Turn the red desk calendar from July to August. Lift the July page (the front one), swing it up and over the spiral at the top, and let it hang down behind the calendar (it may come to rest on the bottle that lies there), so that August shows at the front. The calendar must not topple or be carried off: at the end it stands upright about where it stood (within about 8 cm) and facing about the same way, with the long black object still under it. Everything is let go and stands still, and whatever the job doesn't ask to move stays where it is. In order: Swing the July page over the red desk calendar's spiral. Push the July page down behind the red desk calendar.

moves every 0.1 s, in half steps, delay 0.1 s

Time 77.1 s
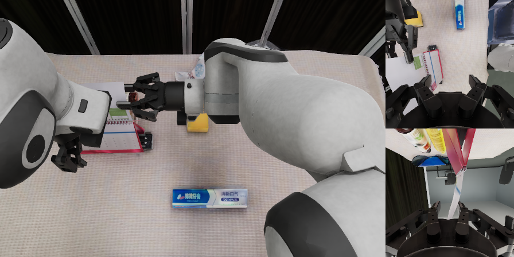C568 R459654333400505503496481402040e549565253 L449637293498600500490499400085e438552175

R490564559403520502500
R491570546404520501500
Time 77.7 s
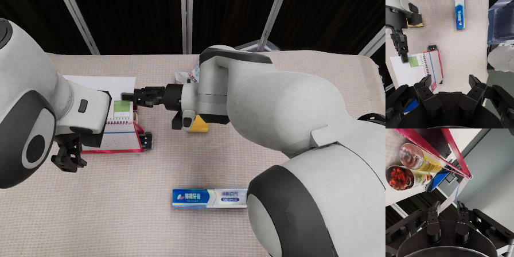C568 R458670341402512513483425436040e547572260 L449637293498600500490499400085e438552175

R495556498422516503500
R495544493432514501500
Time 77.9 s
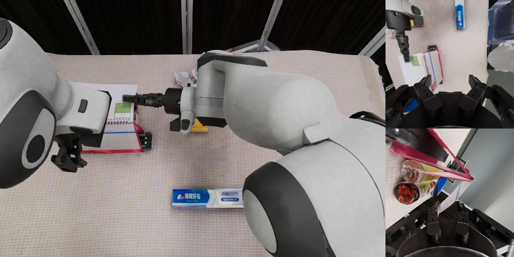C568 R458676341402515515480412458040e546574261 L449637293498600500490499400085e438552175

R497536492441514502500
R498526494454512502518
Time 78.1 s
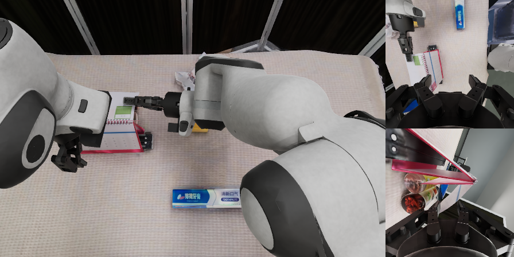C568 R457680340403518516479406473040e546575262 L449637293498600500490499400085e438552175

R500518494462510501518
R509510495475506501519
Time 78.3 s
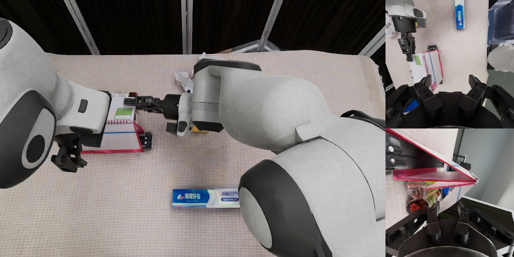C568 R457682340403519517478404481047e545576262 L449637293498600500490499400085e438552175

R518502496484502502511
R535494498490502502512
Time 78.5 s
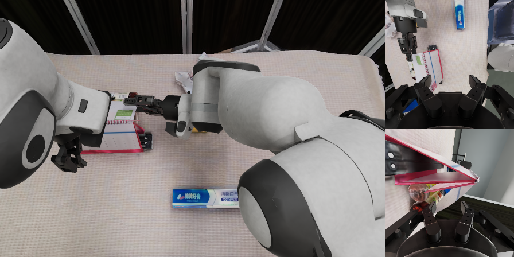C568 R458683340403520517478403487062e545576262 L449637293498600500490499400085e438552175

R554488495494500502509
R576474491496498501520
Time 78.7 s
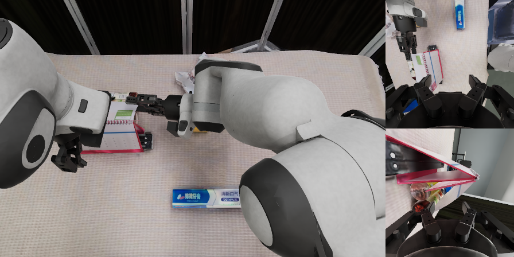C568 R460683341404520519478403489072e547576263 L449637293498600500490499400085e438552175

R593456487496496501513
R596440482497494503511
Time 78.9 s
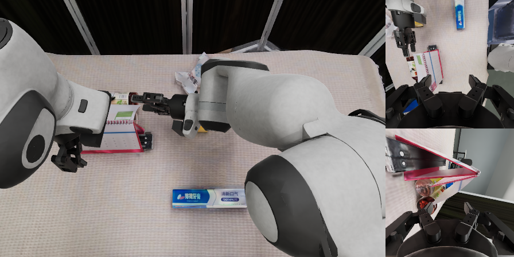C568 R466683342404521519477403489082e549575262 L449637293498600500490499400085e438552175

R592430477497494503500
R562442471497494503500
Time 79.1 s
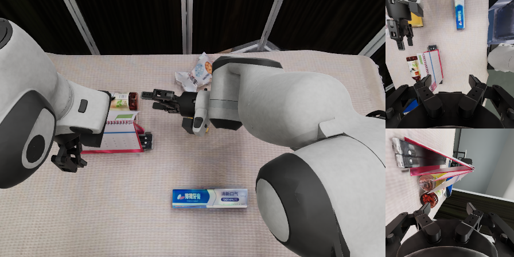C568 R473680343404520520477403489085e552572261 L449637293498600500490499400085e438552175

R535456468497492503500
R513472465495492504500
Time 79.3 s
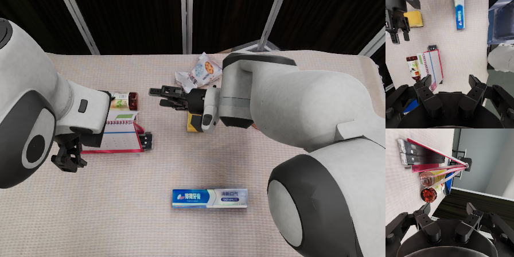C568 R477677343404520521477403488085e553570260 L449637293498600500490499400085e438552175

R505480466495492504500
R504484471494492502500
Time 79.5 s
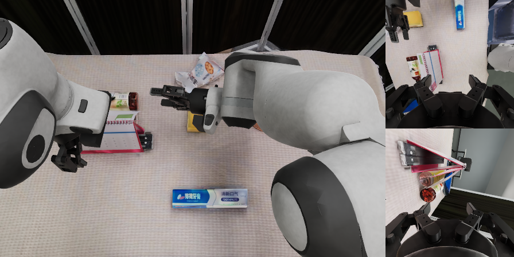C568 R477676343404520520477403489085e554570259 L449637293498600500490499400085e438552175

R505482473496492501500
R504482475497492503500
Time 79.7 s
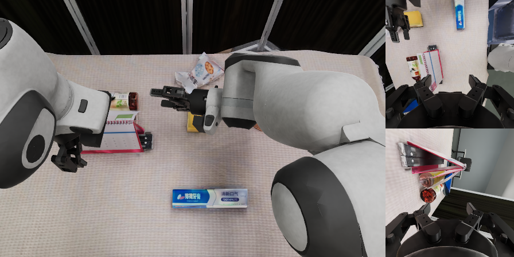C568 R477677342404520520477403489085e554570259 L449637293498600500490499400085e438552175

R504482475497492503500
R504482475497492503500
R504482475497492503500
R504482475496492501500
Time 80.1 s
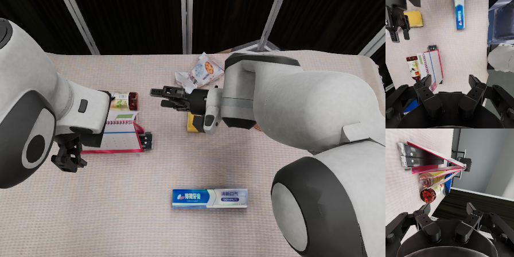C568 R477676342404520519478403489085e554569259 L449637293498600500490499400085e438552175

R505484479496494501500
R505488485
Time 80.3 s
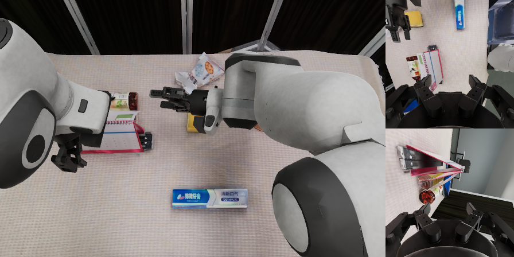C568 R477675341404520518478403489085e554569258 L449637293498600500490499400085e438552175

R505490490
R503494490
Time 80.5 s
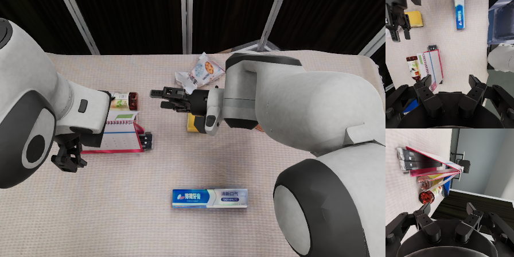C568 R477675340404520518478403489085e554569258 L449637293498600500490499400085e438552175

R504494492
R504494492
R504494492
R504494492
R504494492
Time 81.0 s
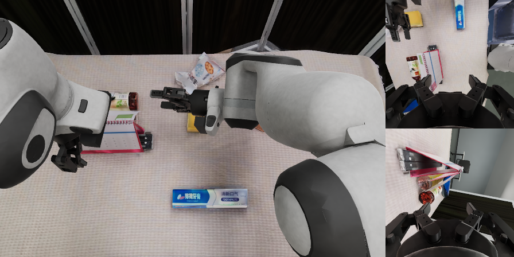C568 R477675340403519517479403490085e554568258 L449637293498600500490499400085e438552175

R502496493
R500498496
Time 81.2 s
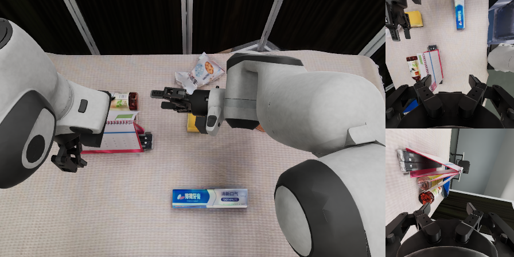C568 R478674340403519517479403490085e554568258 L449637293498600500490499400085e438552175

R497500497
R497500497
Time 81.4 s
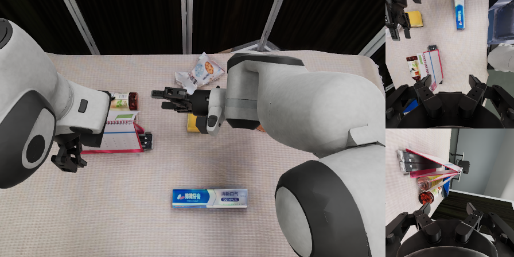C568 R478674340403519517479403490085e554568257 L449637293498600500490499400085e438552175

hold
hold
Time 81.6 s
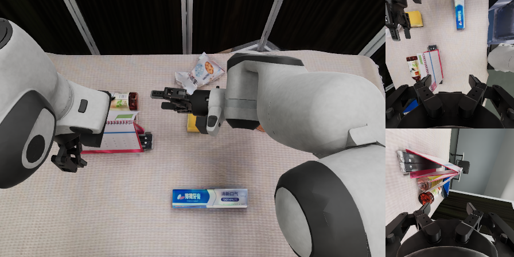C568 R478674339403519517479403490085e554568257 L449637293498600500490499400085e438552175

hold
hold
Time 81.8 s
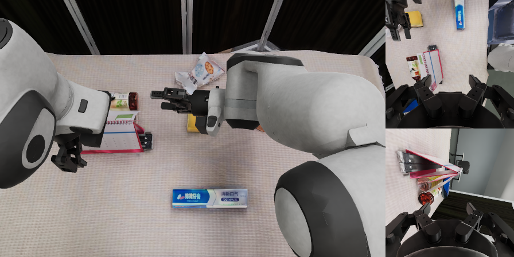C568 R477674339403519516479403490085e554568257 L449637293498600500490499400085e438552175

hold
hold
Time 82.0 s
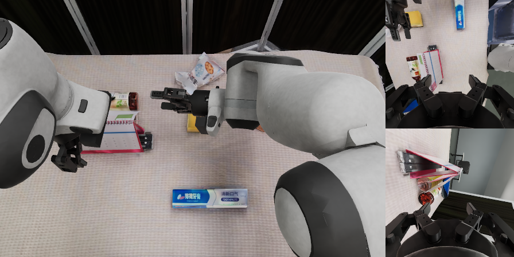C568 R477674339403520516479403490085e554568257 L449637293498600500490499400085e438552175

hold
hold
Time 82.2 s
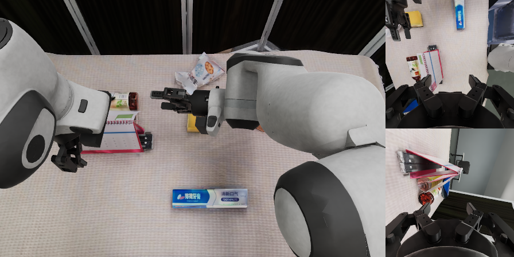C568 R477674339403520516479403490085e554568257 L449637293498600500490499400085e438552175

hold
hold
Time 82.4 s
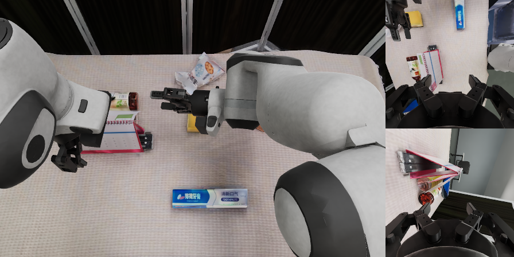C568 R477674339403520516479403490085e554568257 L449637293498600500490499400085e438552175

hold
hold
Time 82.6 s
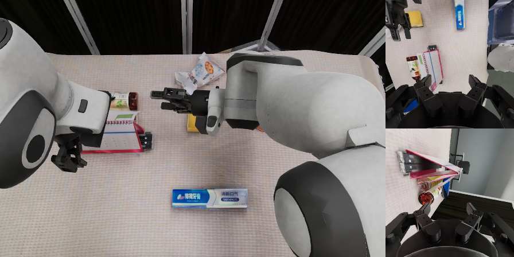C568 R477674339403520516479403490085e554568257 L449637293498600500490499400085e438552175

hold
hold
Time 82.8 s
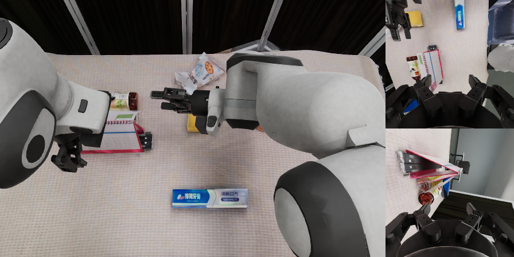C568 R477674339403520516479403490085e554568257 L449637293498600500490499400085e438552175

done
